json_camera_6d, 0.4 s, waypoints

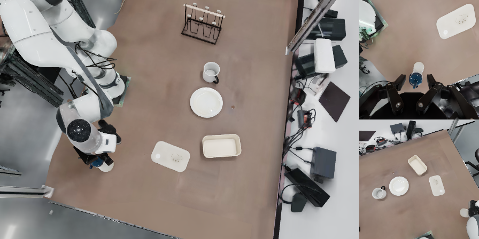R -348 155 1031, -12 34 93, 71 68 -16, 63. Camera 1229, 0 -31 -95
{"arm": {"position": [-0.348, 0.155, 1.031], "rotation": [0.692, -0.647, 0.320, 0.712, 0.684, -0.159], "gripper": 0.063}}

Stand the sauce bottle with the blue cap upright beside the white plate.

{"arm": {"position": [-0.386, 0.169, 1.009], "rotation": [0.833, -0.527, 0.168, 0.553, 0.792, -0.259], "gripper": 0.063}}
